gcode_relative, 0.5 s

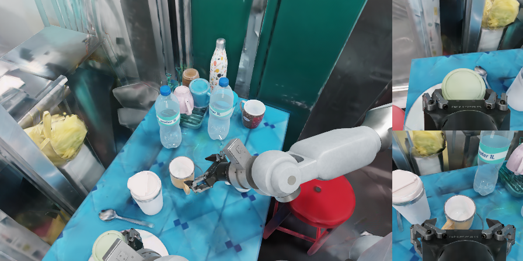R 479 -34 114, 71 9 -70, 11 -99 -1, 101. L 471 269 112, 68 12 -73, 22 -97 4, 77. Camera 209 239 780, 44 -45 -78, -71 -70 0

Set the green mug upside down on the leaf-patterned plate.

T1 G91 G1 X-1.1 Y0.1 Z-2.1 A-0.1 B0.2 C0.0 S101.8
T2 G91 G1 X-0.1 Y-0.3 Z-0.6 A0.3 B0.1 C-0.1 S35.1
